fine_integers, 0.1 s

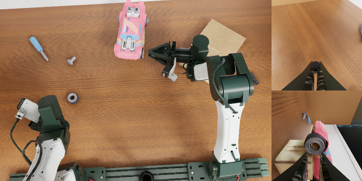R 447 -45 97, 15 99 -2, 2 2 100, 23. L 243 391 87, 49 68 -54, 86 -50 14, 11. Camera 16 28 886, 33 -1 -94, -5 -100 -1
44749,-4517,9669,1877,21742,21246,2312,24286,39051,8732,-21003,-13167,-12448,1089

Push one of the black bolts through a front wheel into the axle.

44806,-4517,9713,1855,21729,21234,2225,24411,39076,9323,-20884,-13232,-12763,468
